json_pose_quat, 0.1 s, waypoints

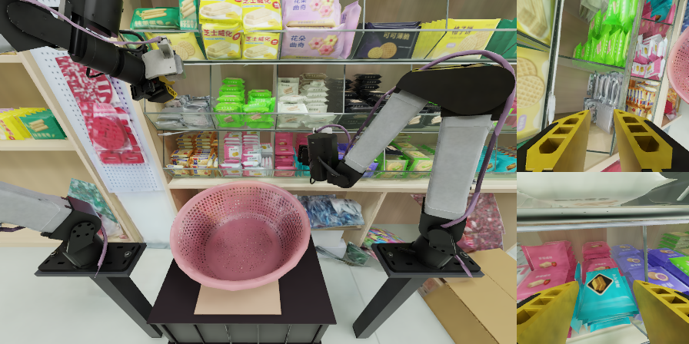R 348 -209 128, 97 -20 -12, -20 -98 0, 69. L 266 230 351, 80 -37 -47, -56 -20 -81, 29. Camera -251 -1 428, 83 0 -55, 0 -100 0
{"right": {"position": [0.348, -0.209, 0.128], "rotation": [0.068, 0.745, -0.074, 0.660], "gripper": 0.069}, "left": {"position": [0.266, 0.230, 0.351], "rotation": [0.180, -0.603, 0.608, -0.484], "gripper": 0.029}}

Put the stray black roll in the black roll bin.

{"right": {"position": [0.346, -0.209, 0.124], "rotation": [0.071, 0.747, -0.063, 0.658], "gripper": 0.068}, "left": {"position": [0.253, 0.250, 0.348], "rotation": [0.169, -0.595, 0.615, -0.489], "gripper": 0.028}}
